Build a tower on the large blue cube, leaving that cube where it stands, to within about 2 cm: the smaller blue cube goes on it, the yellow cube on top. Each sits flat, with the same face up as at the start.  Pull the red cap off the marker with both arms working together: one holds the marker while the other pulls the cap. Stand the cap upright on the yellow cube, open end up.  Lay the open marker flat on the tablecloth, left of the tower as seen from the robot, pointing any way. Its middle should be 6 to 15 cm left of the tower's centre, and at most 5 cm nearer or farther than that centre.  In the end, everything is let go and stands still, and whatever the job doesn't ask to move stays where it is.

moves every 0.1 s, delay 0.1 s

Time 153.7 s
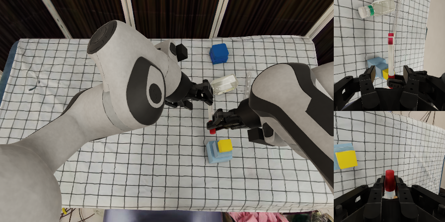C569 R529650296442582500418442501016e554542192 L520640310557582500582443499051e439547209

R498499498 L501501502
L501500503
L501500503
R501502502 L501499503
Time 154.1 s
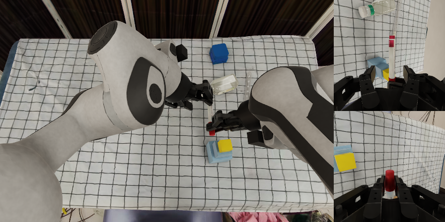C569 R528650296442582500418442501016e554542190 L520641310558582499582442499051e439547209

R501501502 L501499502
R501501502
R500501502
R500501502
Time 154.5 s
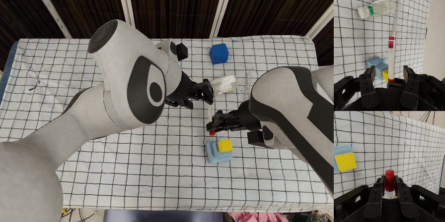C569 R529650296442582501418442501016e554542190 L521641311558582500582442499051e440547211

R500501502
R500501502
R500501502 L507508500
R500501502 L515515500
R500501502 L520521500
R500501502 L524523499
R500501502 L522521499
R500501502 L519518500
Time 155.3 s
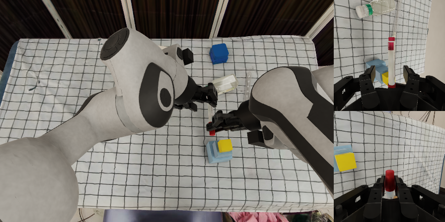C569 R529650296442582501418442501016e554542190 L526648311557582500582443499051e441549214

R500501502 L512510500
L508504500
L505499500
L503497500
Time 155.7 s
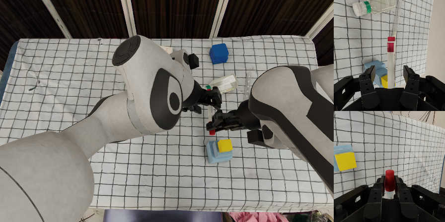C569 R529650296442582500418442501016e554542191 L528650311557582499582443499051e442550216

L503497499
L503497498
L503498498
L502498498
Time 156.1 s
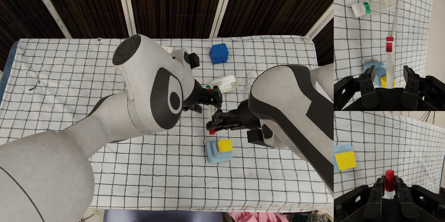C569 R529650296442582500418442501016e554542191 L529650311558582499582442499051e442550216

L501499499499499500460
L500499499499499501460
L499499500499499501460
L499500500499499501466
